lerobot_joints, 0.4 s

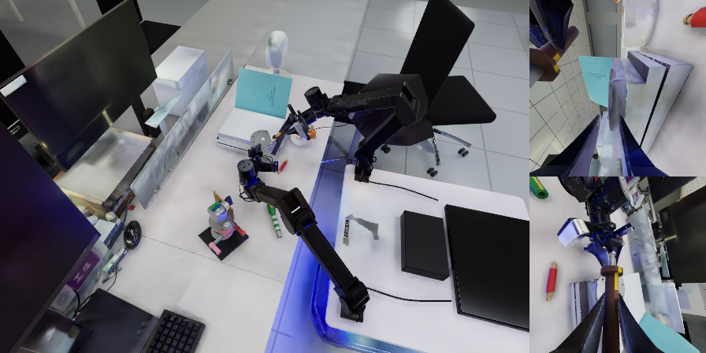R joints -10 68 41 -5 -36 -84, 360 -268 168, 76 44 -47, 59 -17 79, 18. L joints -38 156 119 37 52 94, 445 -218 99, 0 -100 1, 0 -1 -100, 26. Camera 201 627 1023, 16 -60 -79, -97 -26 0
{"right_j1.pos": -9.6, "right_j2.pos": 67.9, "right_j3.pos": 41.3, "right_j4.pos": -4.9, "right_j5.pos": -35.8, "right_j6.pos": -83.7, "right_grip.pos": 20, "left_j1.pos": -38.1, "left_j2.pos": 156.3, "left_j3.pos": 119.4, "left_j4.pos": 36.8, "left_j5.pos": 52.0, "left_j6.pos": 93.5, "left_grip.pos": 30}

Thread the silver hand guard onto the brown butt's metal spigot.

{"right_j1.pos": -9.6, "right_j2.pos": 67.9, "right_j3.pos": 41.3, "right_j4.pos": -4.9, "right_j5.pos": -35.8, "right_j6.pos": -83.7, "right_grip.pos": 0, "left_j1.pos": -39.0, "left_j2.pos": 158.4, "left_j3.pos": 123.3, "left_j4.pos": 35.9, "left_j5.pos": 51.2, "left_j6.pos": 93.0, "left_grip.pos": 30}
